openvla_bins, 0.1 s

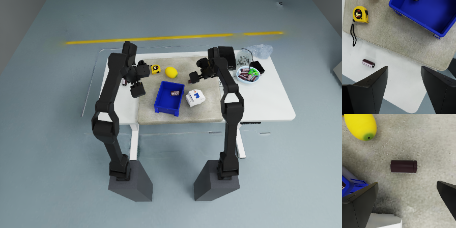R 173 -220 1080, -30 6 95, 90 -32 30, 77. L -170 -158 894, 8 15 99, 34 93 -17, 43. Camera 920, -1 -50 -86

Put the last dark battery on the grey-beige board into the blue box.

126 128 133 127 127 127 233 128 128 128 128 128 128 131
